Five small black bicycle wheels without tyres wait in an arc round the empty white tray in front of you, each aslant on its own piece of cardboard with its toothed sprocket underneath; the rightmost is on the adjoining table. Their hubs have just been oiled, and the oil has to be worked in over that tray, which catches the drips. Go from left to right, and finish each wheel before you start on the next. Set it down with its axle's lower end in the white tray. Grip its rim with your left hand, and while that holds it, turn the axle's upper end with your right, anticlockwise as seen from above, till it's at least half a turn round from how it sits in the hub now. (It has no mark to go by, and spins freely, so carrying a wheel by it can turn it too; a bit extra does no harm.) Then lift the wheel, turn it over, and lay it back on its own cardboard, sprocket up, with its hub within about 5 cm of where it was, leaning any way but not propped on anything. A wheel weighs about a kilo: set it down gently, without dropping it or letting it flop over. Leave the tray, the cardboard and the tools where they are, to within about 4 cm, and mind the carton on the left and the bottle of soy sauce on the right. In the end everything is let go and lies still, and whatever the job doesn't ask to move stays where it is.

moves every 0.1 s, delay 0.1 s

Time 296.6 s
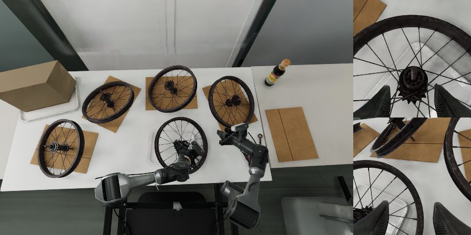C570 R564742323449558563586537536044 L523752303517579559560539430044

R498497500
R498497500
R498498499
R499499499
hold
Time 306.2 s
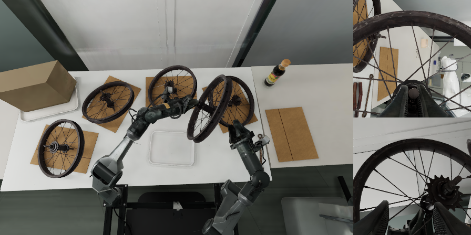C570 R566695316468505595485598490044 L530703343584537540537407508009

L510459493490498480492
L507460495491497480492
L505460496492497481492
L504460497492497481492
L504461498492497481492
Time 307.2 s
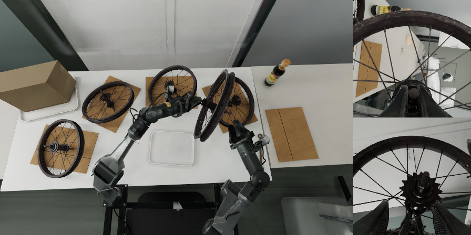C570 R566695316468505595485598490044 L533696343588527540523404515009

L501494495498501497492
L501498496
L501500497
L501501498
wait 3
R500500503
R499500507
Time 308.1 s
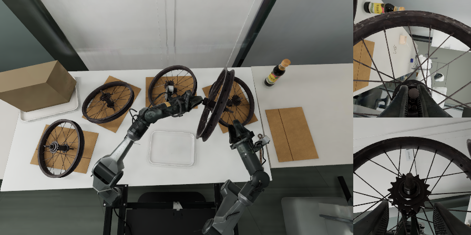C570 R566695316468505595485598490044 L534693342589524540519403517009

R496500516
R494501524
R498502521
R499503520499500498500
R497503519
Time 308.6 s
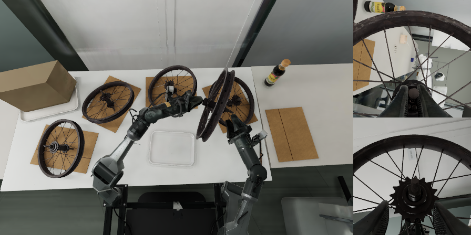C570 R564694322467503595483598491044 L534693342589524539519403517009

R495503519
R495502517
R497501513
R497501511
R496502510
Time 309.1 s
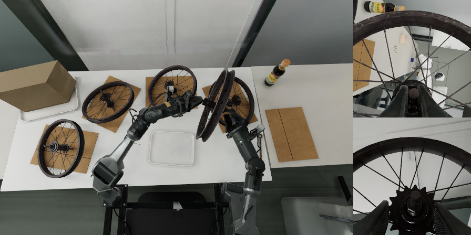C570 R562694328467504594485598490044 L534693342589524539519403517009

R495502510
R495502510
R496502510
R497502507500499499460
R498502504500499499460
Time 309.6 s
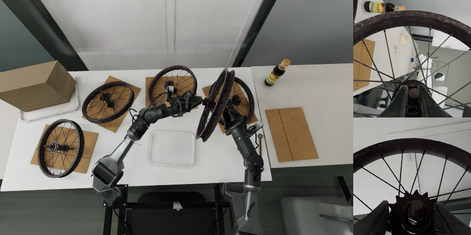C570 R561694332468504595485598491037 L534693342589524539519403517009

R497502502500499499472
R497501502500499499486 L500503500
R498502502499499499486 L500503500
R498502502500499499486 L500503500
R498501501 L500503500
R499502501 L500503500
R499502501 L500503499
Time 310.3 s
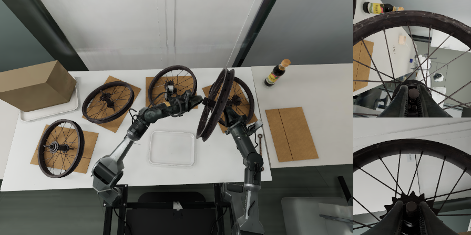C570 R561695332467504594485598491016 L534692342589524540518403517009

L501502499
L501502499
L501502498
L501502499
L501501499
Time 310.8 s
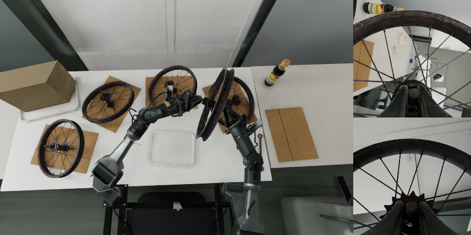C570 R561695333467504594486599491016 L533693342589524540518403517009

L501501498
L501501499
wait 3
R500494498501500501490 L502506500500501502540
R500488496503500502490 L503511501499501503540
R500478495504501503490 L495511498499501503540
R501469494506501503490 L489515495499502505526
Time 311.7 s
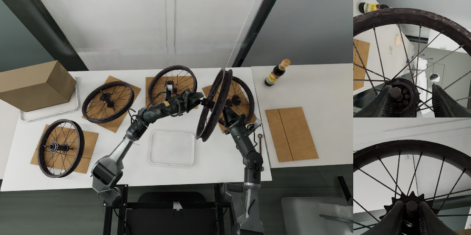C570 R560696333465506594486598489016 L533690342589521541515403516047

R502459493507502504490 L478517493499502506512
R504453493507503505490 L468519492499501507500
R505457494506503505490 L475526497498501508500
R504454492507503509490 L477541502496501512500
R502447489509502511490 L477556505493502515500
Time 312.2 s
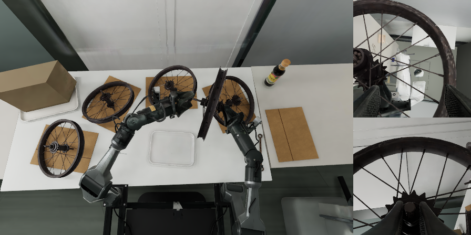C570 R560696334465511593494599486015 L522674334590509542505401510066

R508450490509504510490 L479560506492503516500
R516457492508506508490 L484557507493503515500
R527468496505509504490 L494557510493503514500
R536477500502511501490 L501558513493503514500
R535477500503511501490 L505560516492502514500
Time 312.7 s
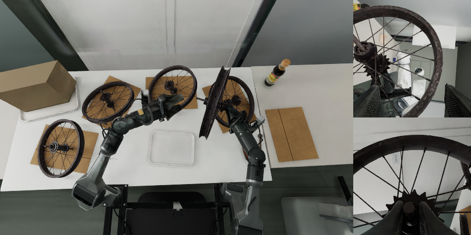C570 R565698335469517593498598482016 L512673330590510543507401509066

R536477500503511500490 L506560517492502514500
R536475499503511499490 L506559516492502514500
R537475499503512498490 L506559516492502514500
R527469498506510500490 L505552515493502512500
R528469499507510500490 L504538513495501509500
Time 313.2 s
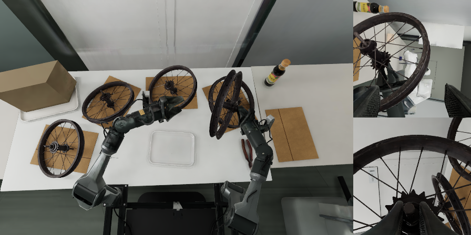C570 R580708337481533593507595468016 L513680331590517541513402513066

R532470500506510499490 L502521507497500505500
R537472500505511497490 L500506502
R529468500507510499490
R531469500507511498490 L500498499
R533470500506511497490 L500498499
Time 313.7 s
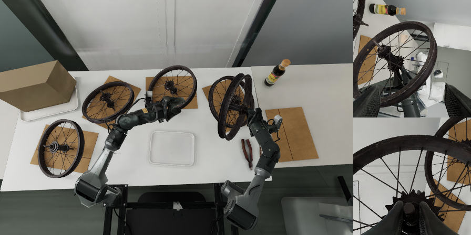C570 R592715338490543590513590458016 L513688334589524540519403516066

R539471500505511495490 L500498499
R531467500507510497490 L500498499
R532468500507510496490 L500498499
R534470500507511495490
R540472501505511494490
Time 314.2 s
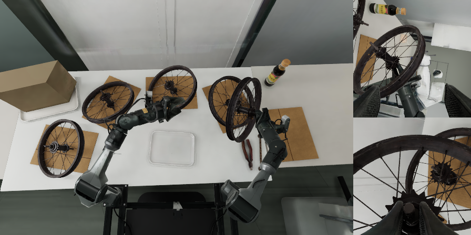C570 R604721337498552585518584449016 L513688334589524540519403517066

R532468501507510495490
R534468501507511494490
R537469500507511493490
R544470500506512492490
R536466501508511493490
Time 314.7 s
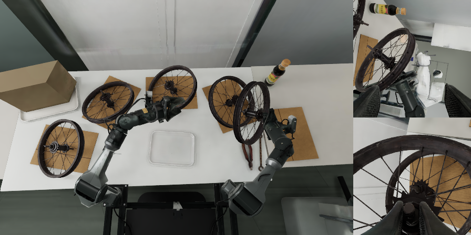C570 R617727337506561579522577440016 L513688334589524540519403517066

R538466500508511492490
R541467500507511491490
R547469500506512490490
R538465501508511491490
R540466500507511490490
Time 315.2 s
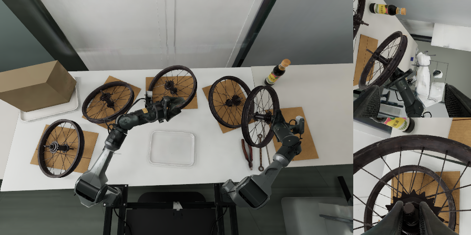C570 R629734335513567573525569432016 L513688334589524540519403517066

R543467499507511489490
R549468499506512487490
R541464500508511488490
R543464499507511487490
R546465498507511487490
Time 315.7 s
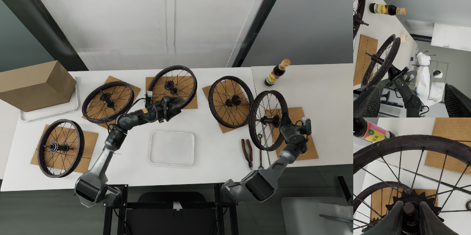C570 R642740333520572566528560425016 L513688334589524540519403517066

R551466497506511485490
R543462498508511486490
R545462498507511485490
R548462498506511485490
R553464497506511484490
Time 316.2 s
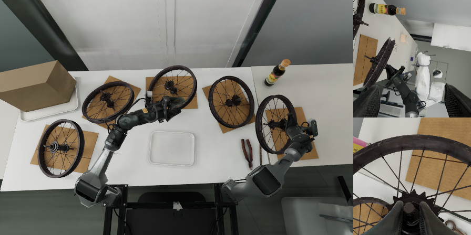C570 R654746331527576559530552420016 L513688334589524540519403517066

R545459497508510485490
R546459496507510484490
R549459496506510482490
R554460495505510481490
R547457496507510482490
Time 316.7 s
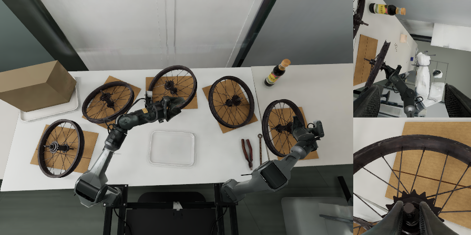C570 R666753329533579552531543415016 L513688334589524540519403517066

R545455496508509482490
R542452497508508482490
R540450499508508482490
R538448499508508482490
R536447499509508483490
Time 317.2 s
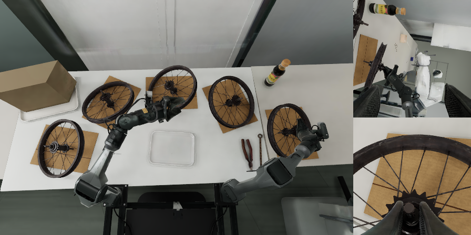C570 R676759327538580547532536412016 L513688334589524540519403517066

R532445499510508484490
R530443500511508484490
R529442501510507483490
R530442501510507483490
R531442501510507483490
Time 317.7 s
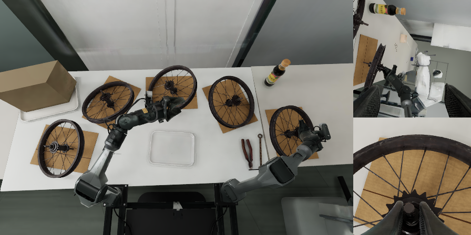C570 R680761326540580544532534411016 L513688334589524540519403517066

R531442500510507483490
R528441501510507483490
R525439502511507483490
R523438502511507484490
R522437503512507484490
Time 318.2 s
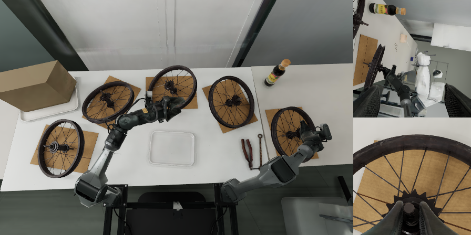C570 R682763325541580543532532411016 L513688334589524540519403517066

R522438503512507484490
R522438503512507484490
R519442502511506485490
R515452501509504488490
R509470501505503493490
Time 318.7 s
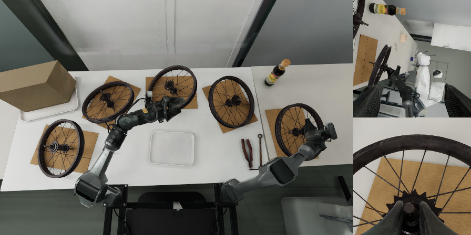C570 R687753326550573546531535412016 L513688334589524540519403517066

R503489501502501498490
R498503501
R497508501
R497508501
R497507501
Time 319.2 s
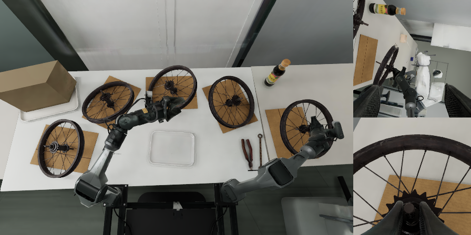C570 R689746326555568548531537412016 L513688334589524540519403517066

R498507501
R499505500
R499503500
hold
hold
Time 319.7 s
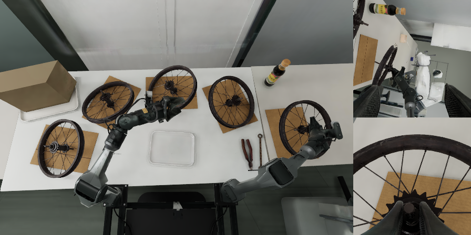C570 R689748326554570548531537412016 L513688334589524540519403517066

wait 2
R501508501501501502490
R502517503501501505490
R502528503501501508490
R502533504501501509490
R502525503501501507490
R502520501502502505490
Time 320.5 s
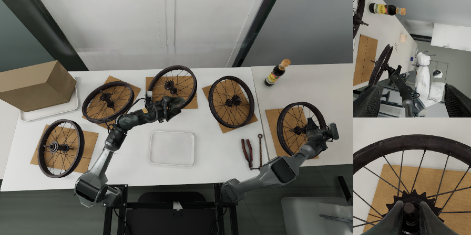C570 R689756327549574547528538412016 L513688334589524540519403517066

R502515500502502503490
R502512499502502502490
R503512498502502502490
R503511498
R502511497
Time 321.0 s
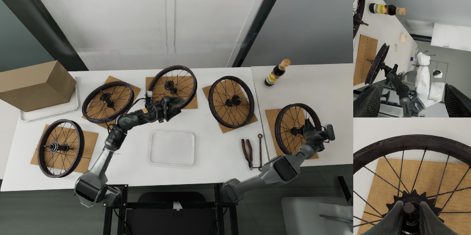C570 R688762328546575547527539412016 L513688334589524540519403517066

R502509497
R501509497501502502490
R500509497500501502490
R499509497
R499508497
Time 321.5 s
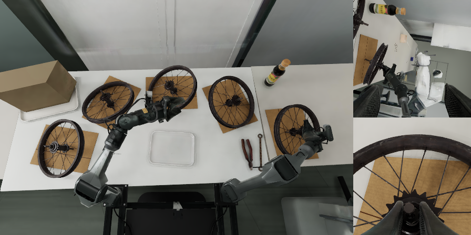C570 R689765328546575547527539412016 L513688334589524540519403517066

R499508497
R499508497500501503490
R499508497500501503490
R499508497500501503490
R499507497
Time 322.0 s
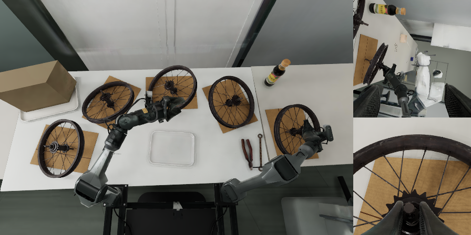C570 R689765328546575547526539412016 L513688334589524540519403517066

R499507497
R498506498
R498506498
R498505499
R498505499
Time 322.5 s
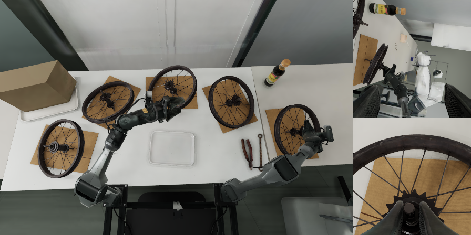C570 R689765327546575547525540412016 L513688334589524540519403517066

R498505499
R498504499
R498504499
R498504499
R498504500
R498503499
R498503499
R499503500
R499503500
R499503500
R499503500
R499502500
R499502500
R499502500
R499502500
R499502500
R499502500
R499502500
R499502501
R499501501
hold
R499501500499500500530
R499501501499500500530
R498502501500500501522
R497504500
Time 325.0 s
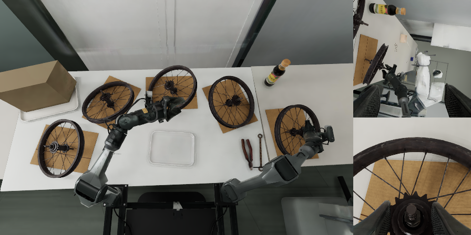C570 R690764327547575547525540412042 L513688334589524540519403517066

R497504500
R497504500
R497504500
R494497497
R491490494
R486477489
R483467484
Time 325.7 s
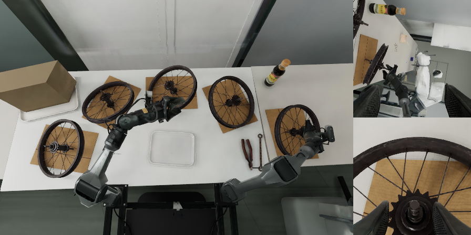C570 R689763327546575548525541412044 L513688334589524540519403517066

R482463481
R483464479
R486473481
R490481484
R495491490
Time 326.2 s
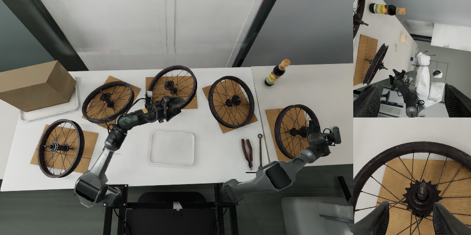C570 R682746321546574548525541413044 L513688334589524540519403517066

R499497494
R501499496
R502499496
R502499496
R502499497
R502499497
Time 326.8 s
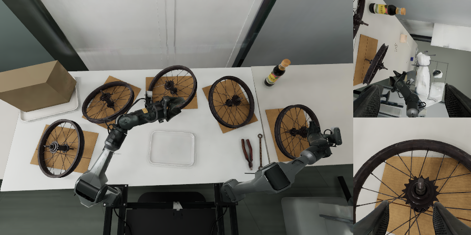C570 R681745319545575548525541412044 L513688334589524540519403517066

R501499498
hold
hold
hold
hold
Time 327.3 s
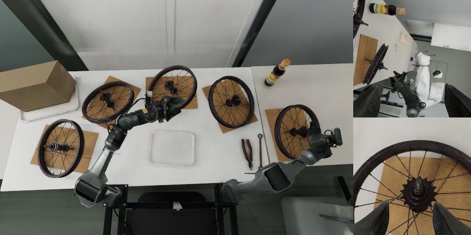C570 R681745318546575547524541412044 L513688334589524540519403517066

hold
hold
hold
hold
hold
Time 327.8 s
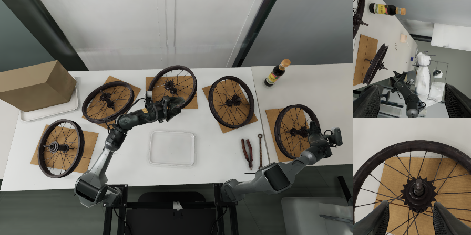C570 R681745318546575548524541412044 L513688334589524540519403517066

hold
hold
hold
hold
hold
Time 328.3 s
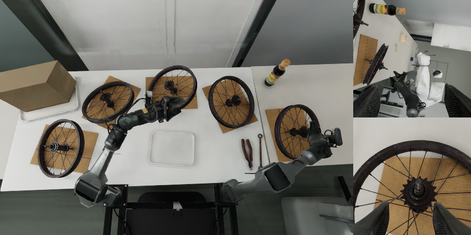C570 R681745318546575548524541412044 L513688334589524540519403517066

done
